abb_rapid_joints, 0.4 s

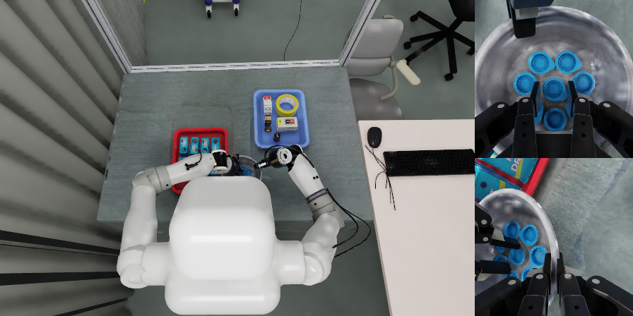R joints -29 -21 34 -79 24 -6 72, 401 -119 94, 7 57 -82, 47 -74 -48, 8. L joints -57 12 -86 -77 -36 -18 -52, 363 -49 82, 4 -42 -91, -100 -9 0, 35. Camera -16 -39 1252, 36 1 -93, -1 -100 -1
T_ROB_R: MoveAbsJ [-29.1,-21.3,33.6,-78.8,24.1,-6.2,72.0], vmax, fine, tool0;
T_ROB_R: g_MoveTo 7.9;
T_ROB_L: MoveAbsJ [-56.7,11.6,-85.6,-77.0,-36.3,-18.0,-51.7], vmax, fine, tool0;
T_ROB_L: g_MoveTo 34.9;

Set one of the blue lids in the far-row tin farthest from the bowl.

T_ROB_R: g_MoveTo 0.0;
T_ROB_L: MoveAbsJ [-56.3,11.2,-86.0,-75.8,-37.0,-18.7,-50.6], vmax, fine, tool0;
T_ROB_L: g_MoveTo 28.4;
